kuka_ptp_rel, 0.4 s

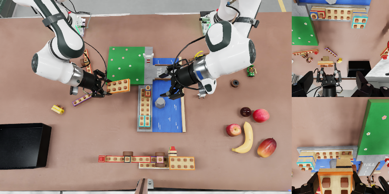R joints 5 10 20 -122 50 138 80, 512 -166 216, -3 61 -79, -100 -1 3, 63. L joints -40 12 13 -104 -55 126 -89, 562 89 350, 1 -71 -70, 100 2 0, 84. Camera 855 34 1047, -33 -1 -94, 0 100 -2

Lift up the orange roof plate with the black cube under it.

R: PTP_REL {A1 2.90, A2 3.79, A3 0.20, A4 5.77, A5 -0.19, A6 0.69, A7 2.55}
R: GRIP(23.5)
L: GRIP(83.2)
